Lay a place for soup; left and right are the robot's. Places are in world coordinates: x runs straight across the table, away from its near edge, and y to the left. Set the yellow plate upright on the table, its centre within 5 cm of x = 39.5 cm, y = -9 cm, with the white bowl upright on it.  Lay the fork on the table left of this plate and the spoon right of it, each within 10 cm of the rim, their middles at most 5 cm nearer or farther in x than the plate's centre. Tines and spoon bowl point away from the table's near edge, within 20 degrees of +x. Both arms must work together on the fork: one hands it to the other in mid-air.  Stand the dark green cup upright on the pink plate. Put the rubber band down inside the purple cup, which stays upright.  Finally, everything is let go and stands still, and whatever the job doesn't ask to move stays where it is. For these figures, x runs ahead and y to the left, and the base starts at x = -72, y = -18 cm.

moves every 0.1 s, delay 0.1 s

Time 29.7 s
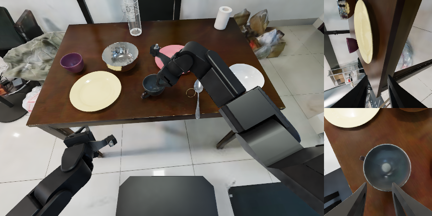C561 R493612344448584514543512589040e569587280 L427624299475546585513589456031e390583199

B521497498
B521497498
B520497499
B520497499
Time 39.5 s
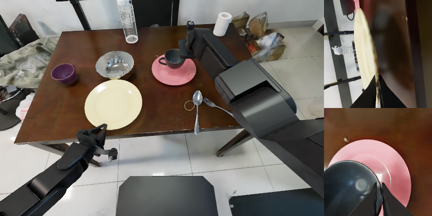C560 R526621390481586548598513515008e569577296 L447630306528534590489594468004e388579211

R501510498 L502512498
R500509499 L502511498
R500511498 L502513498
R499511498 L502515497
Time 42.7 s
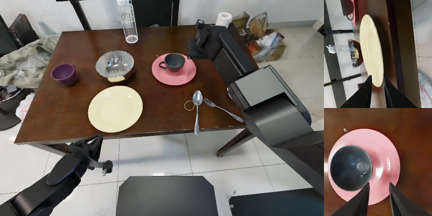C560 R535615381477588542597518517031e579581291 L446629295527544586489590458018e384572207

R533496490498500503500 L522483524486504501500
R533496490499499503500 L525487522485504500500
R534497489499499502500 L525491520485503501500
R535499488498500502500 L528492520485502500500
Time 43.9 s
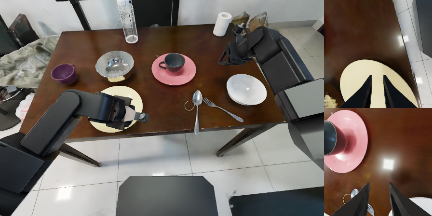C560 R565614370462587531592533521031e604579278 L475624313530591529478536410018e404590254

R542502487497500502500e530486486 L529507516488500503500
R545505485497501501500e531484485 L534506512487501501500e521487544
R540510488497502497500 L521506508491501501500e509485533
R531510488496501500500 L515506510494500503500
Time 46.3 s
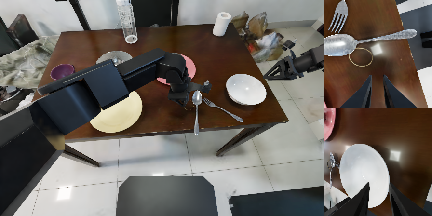C560 R609618353449583520585547522031e628560268 L522627327525596487472494404018e443568302

R509501496e504492500 L498503499
R511501496498500497500 L498502499
R510500497 L499502499
R507500499 L499502499
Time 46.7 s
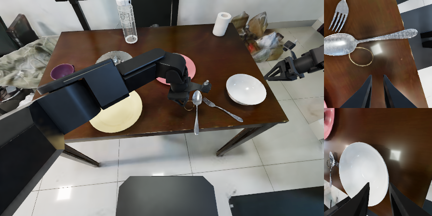C560 R609618353448584519585548522031e628559269 L522627327525596486472494404018e443568302

R505501499 L499502499
R503501499
hold
hold
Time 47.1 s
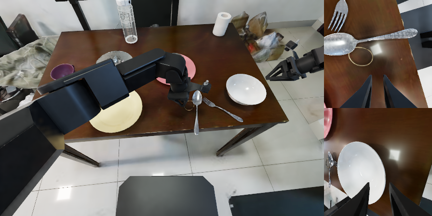C560 R611618353449584519586547521031e628559269 L522627327525596486473493404018e443568302

hold
R500511500500498500509 L507508500504498507508
R500520500501496500509 L513516500508497513508
R499519500499498501505 L517511496506500509505
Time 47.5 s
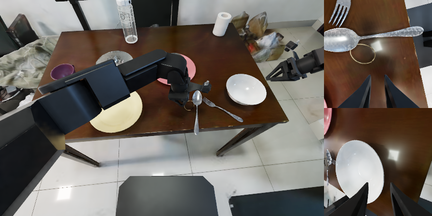C560 R612619352450584519586545524036e628558269 L522629329519598491477495403022e445568302

R489519501 L516510494503501506500
R487515504 L506515499504499508500e517495504
R487514503 L505517499504498508500e517493505
R488511503 L505509499503501505500
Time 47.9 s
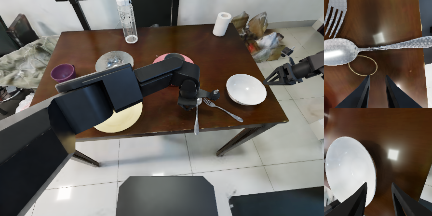C560 R612625352450585518586546524039e626560272 L527635326508600496479498402024e453569303

R488509503 L505502504
R488509503 L502504506
R487509503e494500508 L500507503
R487509503e494500508 L501507501
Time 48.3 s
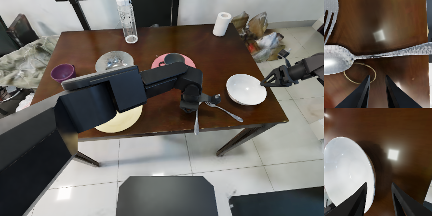C560 R611628353450585518586546524039e624560273 L528638326506600497479499402024e456568303

R488508503 L502507500e506495503
R488507503 L502507501e506495503
R500500500500500500500 L500500500500500500500 B500500500
R500500500 L500500500500500500500
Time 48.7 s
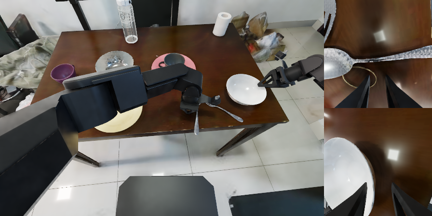C560 R610630353450585518586546524039e623560275 L529639326506600498478499402025e457568304

L500494501
L500495501
R498500501 L500496501
R498500500 L499497502
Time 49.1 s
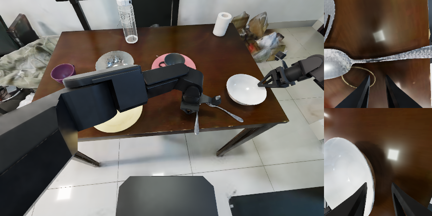C560 R610630353450585518586546524039e623560275 L529639326506600497478498402025e457567304

L499497502
R495501501 L499498502
R492502501 L499498503
R491502501500499501500 L498499503
R487502501500497501500 L499500503
R486503502 L500500503
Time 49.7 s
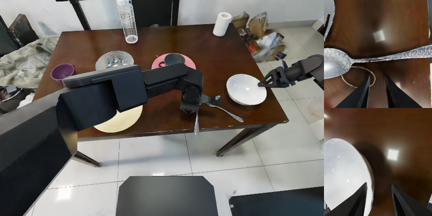C560 R611630353450585518586546523039e623560275 L529639326506600497478498402025e457567304

R484504502 L500500502
R485503501500497502500 L499500502
R486502501500497502500 L500499502e501495503
R489503501 L499500503e501495503
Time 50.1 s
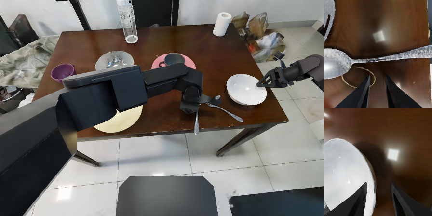C560 R609631353450585518586546524039e623560275 L529639326507600497478499402025e457567304

R490502502 L498500502
R491501502 L499502498
R492501501 L499503498
R494501501 L499502498
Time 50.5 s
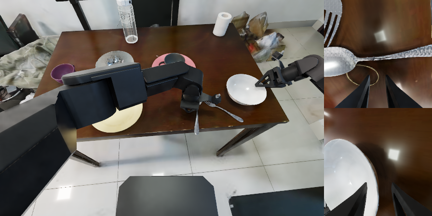C560 R608631354449584517585546525039e622561276 L529638327507600498478500402025e457566305

R496501500
R497501500
R498500500
hold
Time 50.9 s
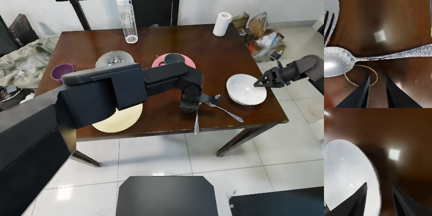C560 R607631354449584517585547525039e622561276 L529639327507600498478499402025e457566305

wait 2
L500503500
L500506500
L499505501
L500502502
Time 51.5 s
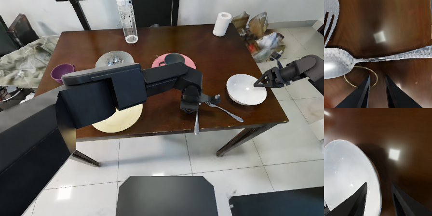C560 R607631354449584516585547525039e622561276 L529639327508600497479499402025e457565305

L501501502
L501501502
hold
L500501502
hold
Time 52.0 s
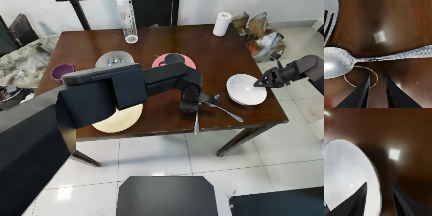C560 R607631354449584516585547525039e622561276 L529639327508600497478499402025e457565305

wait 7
L499501502501500501495
L500501502501500501495
L499501501500499500494
L499501501500499500494
